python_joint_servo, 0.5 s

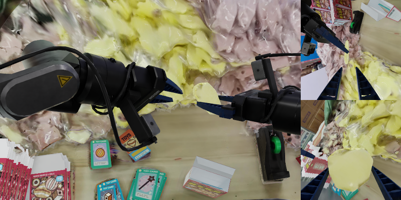R joints -13 -42 -6 -111 96 -70 90, 411 -148 277, 42 74 -52, 43 -67 -61, 89. L joints -82 61 -73 -104 -62 -35 31, 404 -48 340, 9 -78 -62, -19 60 -78, 29. Camera 137 14 906, 41 -2 -91, -4 -100 0
right.servo_j([-0.224, -0.727, -0.106, -1.939, 1.675, -1.215, 1.570])
right.gripper.move(0.089)
left.servo_j([-1.436, 1.062, -1.268, -1.811, -1.088, -0.603, 0.547])
left.gripper.move(0.029)

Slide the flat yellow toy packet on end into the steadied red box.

right.servo_j([-0.220, -0.772, -0.095, -1.923, 1.602, -1.194, 1.514])
right.gripper.move(0.086)
left.servo_j([-1.470, 1.028, -1.286, -1.799, -1.112, -0.590, 0.503])
left.gripper.move(0.028)
